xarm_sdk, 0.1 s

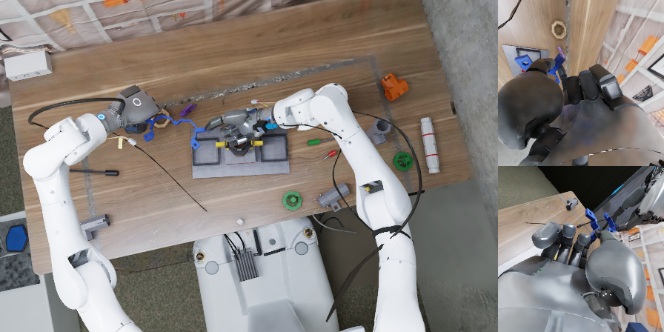R 592 72 273, -16 99 -1, -1 0 100, 14, tips -44 -147 236, -43 -170 235, -11 -127 172, 11 -127 167, 23 -134 139. L 648 223 275, 17 21 -96, 76 -65 -1, 7, tips -65 155 216, -66 172 218, -32 148 127, -13 151 125, 2 166 111. Camera 290 20 1384, 16 -3 -99, -21 -98 0
right.set_servo_cartesian([592.1, 71.5, 272.9, 90.4, 0.8, -170.6])
right.set_gripper_position(122)
right.move_thumb(-43.8, -147.2, 235.8)
right.move_index(-43.2, -169.9, 235.2)
right.move_middle(-10.8, -127.2, 172.5)
right.move_ring(10.7, -126.6, 166.7)
right.move_little(22.8, -133.9, 139.4)
left.set_servo_cartesian([647.9, 223.2, 275.3, -179.6, -15.7, 49.1])
left.set_gripper_position(68)
left.move_thumb(-65.0, 155.0, 216.1)
left.move_index(-66.2, 171.7, 218.0)
left.move_middle(-32.0, 147.9, 127.4)
left.move_ring(-13.1, 150.7, 125.4)
left.move_little(1.9, 165.8, 111.3)

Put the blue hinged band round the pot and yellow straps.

right.set_servo_cartesian([591.8, 70.6, 271.9, 90.9, 0.9, -170.4])
right.set_gripper_position(0)
right.move_thumb(-43.7, -147.1, 235.8)
left.set_servo_cartesian([647.8, 223.0, 275.5, -179.6, -15.7, 49.0])
left.set_gripper_position(0)
left.move_thumb(-65.1, 154.9, 216.2)
left.move_index(-66.1, 171.6, 217.9)
left.move_ring(-13.1, 150.7, 125.3)
